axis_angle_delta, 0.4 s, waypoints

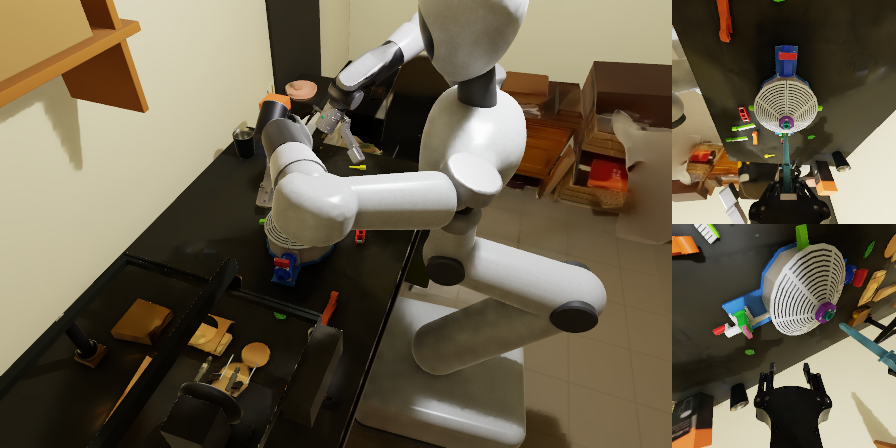R 455 -110 188, 44 33 -84, 17 88 44, 53. L 419 11 266, 3 -50 -87, 100 6 0, 12. Camera 44 879 976, 21 -69 -69, -96 -29 0

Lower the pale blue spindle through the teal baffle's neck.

right position: 0.0 0.0 0.0; rotation: -0.75 -0.56 -0.35 0.1
left position: 0.0 0.2 -2.1; rotation: 0.27 -0.09 -0.96 0.4; gripper: 0.0
